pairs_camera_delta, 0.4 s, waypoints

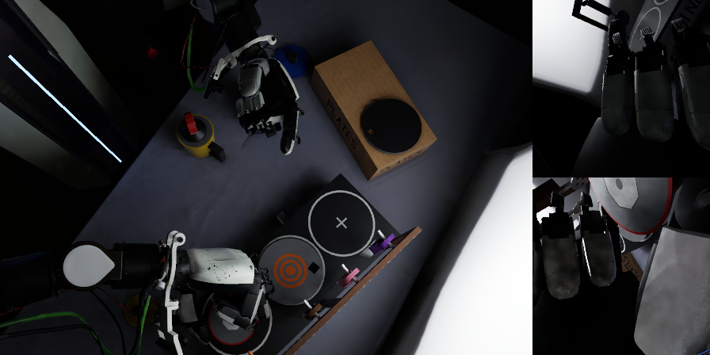R -47 221 657, 6 50 86, -93 34 -13, 70, tips 42 118 71, 45 22 78, 22 74 7, 36 73 -8, 46 74 -26. L -1 -86 673, 43 39 -81, 46 68 58, 91, tips 43 -127 68, 42 -7 73, 24 -71 8, 36 -69 -6, 50 -67 -21. Camera 833, 0 -28 -96

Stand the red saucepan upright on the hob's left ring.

R: position x=+23 y=-88 z=+0 rotation rx=+8.9 ry=-11.0 rz=+2.3 grip=-44 thumb thumb_x=+0 thumb_y=+0 thumb_z=+0 index index_x=+0 index_y=+0 index_z=+0 | L: position x=-1 y=+21 z=-24 rotation rx=-4.9 ry=+3.2 rz=+0.6 grip=+4 thumb thumb_x=+0 thumb_y=+1 thumb_z=+0 index index_x=+0 index_y=-1 index_z=+0
